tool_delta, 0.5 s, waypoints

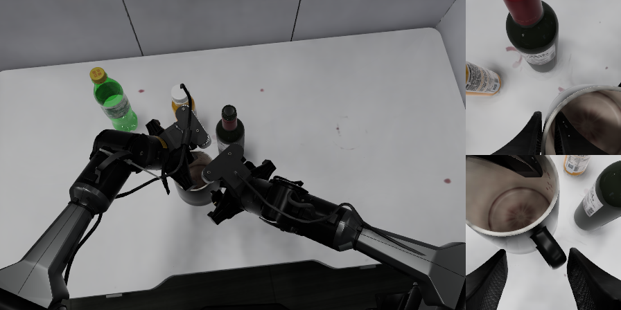R -25 769 222, -41 83 38, 71 3 70, 49. L -99 777 285, 34 90 28, 53 7 -85, 10. Camera 968, -2 94 35, 100 2 0

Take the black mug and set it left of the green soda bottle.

R488506455497494498501 L503507494498500503490
